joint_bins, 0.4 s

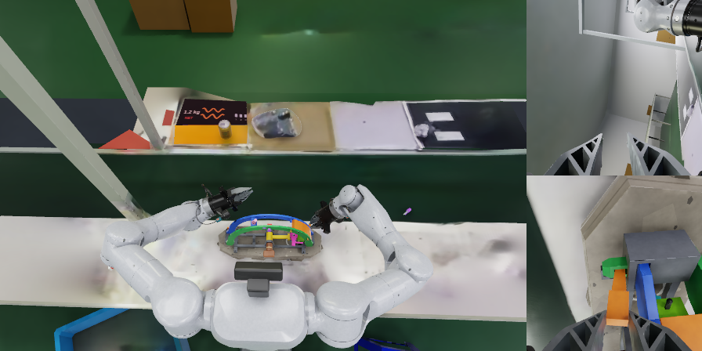R joints 142 32 -158 -83 -157 -13 -72, 394 -186 105, -11 57 -81, -99 -1 13, 13. L joints 9 -37 35 -87 22 -33 59, 455 64 293, 34 -91 26, -9 -30 -95, 17. Camera -124 -32 1317, 53 4 -85, 3 -100 -2

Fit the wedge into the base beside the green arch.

128 128 128 128 128 128 128 87 128 128 128 128 128 128 128 52
